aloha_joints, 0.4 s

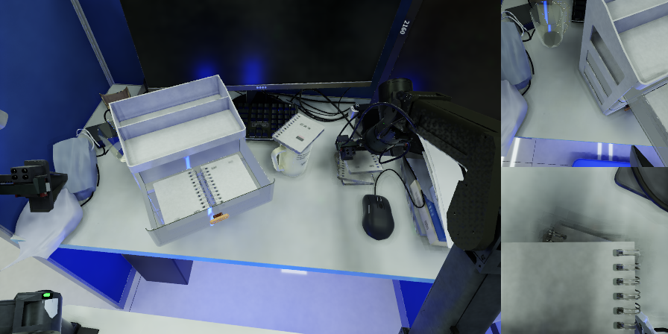R joints 1 110 86 -40 -5 -10, 462 -279 79, 39 9 -92, 21 -98 0, 81. L joints -61 44 78 -94 -42 -56, 157 275 295, 72 0 -70, 8 -99 9, 88. Camera -37 -57 616, 62 7 -78, 12 -99 0
[-1.071, 0.770, 1.361, -1.643, -0.730, -0.982, 0.99, 0.021, 1.924, 1.502, -0.702, -0.088, -0.166, 0.91]

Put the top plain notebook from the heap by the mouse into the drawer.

[-1.071, 0.770, 1.361, -1.643, -0.730, -0.982, 1.00, 0.197, 1.671, 1.524, -0.972, -0.038, -0.109, 0.79]
